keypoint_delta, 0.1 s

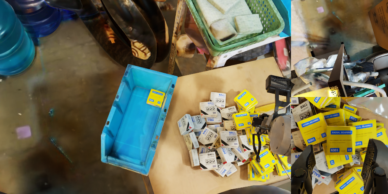R 324 880 261, 7 90 42, 98 2 -20, 62. L -375 542 183, -1 83 56, 100 3 -3, 121. Camera 1016, 0 94 35, 100 0 0

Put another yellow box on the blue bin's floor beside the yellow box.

R506500498497500502505500500
